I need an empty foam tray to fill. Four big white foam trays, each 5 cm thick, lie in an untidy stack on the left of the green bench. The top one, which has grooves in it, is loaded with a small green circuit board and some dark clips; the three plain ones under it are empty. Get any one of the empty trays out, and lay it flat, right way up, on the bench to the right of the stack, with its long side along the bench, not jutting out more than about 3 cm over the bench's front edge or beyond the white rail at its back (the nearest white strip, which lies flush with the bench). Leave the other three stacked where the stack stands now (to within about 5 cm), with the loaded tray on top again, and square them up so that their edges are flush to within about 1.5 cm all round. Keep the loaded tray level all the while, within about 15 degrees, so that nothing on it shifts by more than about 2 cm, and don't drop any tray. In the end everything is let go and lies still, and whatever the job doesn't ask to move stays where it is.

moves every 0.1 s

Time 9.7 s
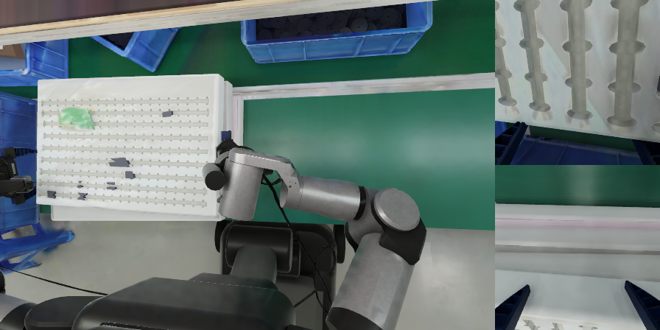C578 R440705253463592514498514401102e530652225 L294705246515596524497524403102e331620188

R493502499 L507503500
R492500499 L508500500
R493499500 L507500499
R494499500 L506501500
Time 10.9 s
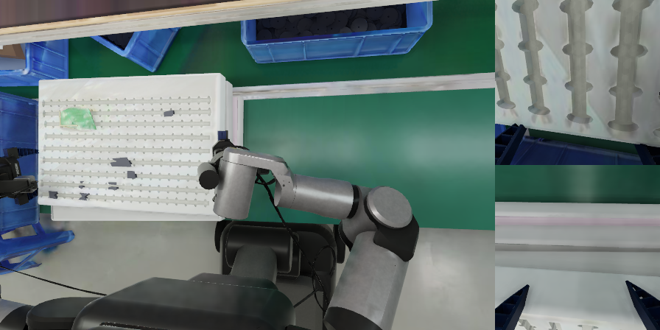C578 R438705253464592514498514401102e527652225 L295705246514596524498524403102e330618185

R486486495500498505500 L515496502500502496500
R486486495500498504500 L515497502500502495500
R486488496500498504500 L515499503500502495500
R485490496500498505500 L515501503501502496500
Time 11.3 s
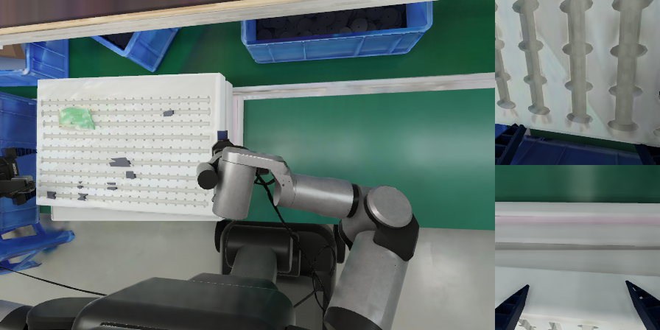C578 R438704253464592513498513401102e527652226 L295703246514596523498524403102e330617185

R485491495500498505500 L515503502501502496500
R485491496501498505500 L515502503500502496500
R485491496501498505500 L515502503500502496500
R485491496501498505500 L514502502500502496500
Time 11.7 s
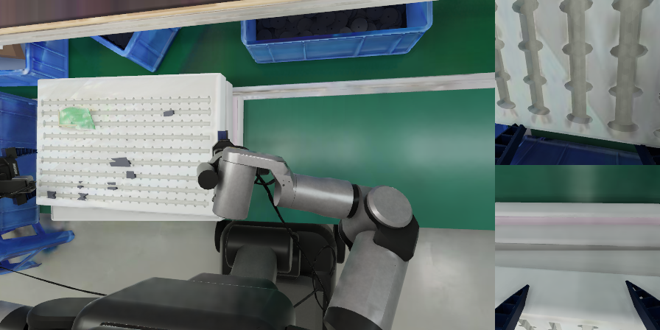C578 R438704253464592513498513401102e527652226 L295703246514596524498524403102e330617185

R485491495500497505500 L514502502500502496500
R485491496500498505500 L514502502500502496500
R485490496500498505500 L514502502500502496500
R485490496501498505500 L514502502500502496500
R485490496501498505500 L514502502500502496500
R485491492501497505500 L514502496500501496500
